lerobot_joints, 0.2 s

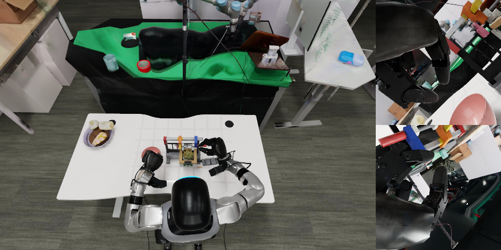R joints -35 -60 55 10 -2 -34 -54, 324 -77 261, 35 88 -32, 38 18 91, 16, tips -8 76 126, 1 101 124, -44 50 62. L joints -3 30 -3 -17 98 -20 0, 326 176 155, 57 34 -75, -59 81 -8, 19, tips -14 -74 125, -13 -103 124, -52 -47 58. Camera -146 11 1138, 57 -3 -82, -7 -100 -1
{"right_j1.pos": -35.3, "right_j2.pos": -59.5, "right_j3.pos": 55.1, "right_j4.pos": 9.8, "right_j5.pos": -2.5, "right_j6.pos": -34.3, "right_j7.pos": -54.0, "right_grip.pos": 16, "right_thumb_x.pos": -8.1, "right_thumb_y.pos": 75.5, "right_thumb_z.pos": 126.1, "right_index_x.pos": 1.5, "right_index_y.pos": 100.8, "right_index_z.pos": 124.1, "right_middle_x.pos": -43.7, "right_middle_y.pos": 50.4, "right_middle_z.pos": 62.0, "left_j1.pos": -2.7, "left_j2.pos": 29.9, "left_j3.pos": -3.1, "left_j4.pos": -17.3, "left_j5.pos": 97.7, "left_j6.pos": -19.8, "left_j7.pos": -0.2, "left_grip.pos": 19, "left_thumb_x.pos": -14.1, "left_thumb_y.pos": -74.3, "left_thumb_z.pos": 124.8, "left_index_x.pos": -13.0, "left_index_y.pos": -103.2, "left_index_z.pos": 124.2, "left_middle_x.pos": -51.6, "left_middle_y.pos": -47.3, "left_middle_z.pos": 58.4}

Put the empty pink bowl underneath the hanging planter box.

{"right_j1.pos": -35.3, "right_j2.pos": -59.5, "right_j3.pos": 55.1, "right_j4.pos": 9.8, "right_j5.pos": -2.5, "right_j6.pos": -34.3, "right_j7.pos": -54.0, "right_grip.pos": 22, "right_thumb_x.pos": -8.1, "right_thumb_y.pos": 76.4, "right_thumb_z.pos": 125.9, "right_index_x.pos": 1.6, "right_index_y.pos": 100.1, "right_index_z.pos": 123.9, "right_middle_x.pos": -43.7, "right_middle_y.pos": 50.4, "right_middle_z.pos": 62.0, "left_j1.pos": -0.5, "left_j2.pos": 25.5, "left_j3.pos": -4.4, "left_j4.pos": -8.6, "left_j5.pos": 106.7, "left_j6.pos": -11.6, "left_j7.pos": 7.7, "left_grip.pos": 16, "left_thumb_x.pos": -14.2, "left_thumb_y.pos": -73.7, "left_thumb_z.pos": 125.0, "left_index_x.pos": -13.0, "left_index_y.pos": -103.0, "left_index_z.pos": 124.2, "left_middle_x.pos": -51.6, "left_middle_y.pos": -47.3, "left_middle_z.pos": 58.4}
